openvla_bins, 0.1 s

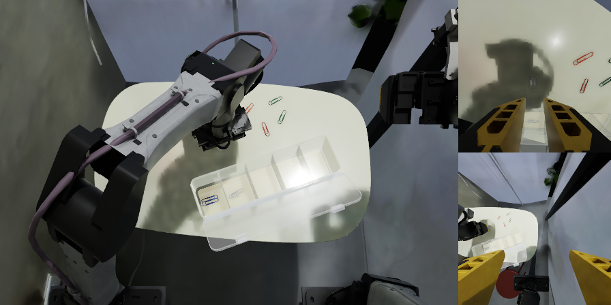R 273 -73 607, -1 -16 99, 100 0 1, 94. L -18 -30 860, 0 28 96, 93 -34 10, 24. Camera 853, -1 -33 -94

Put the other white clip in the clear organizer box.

128 128 128 128 128 128 255 128 128 128 128 128 128 69
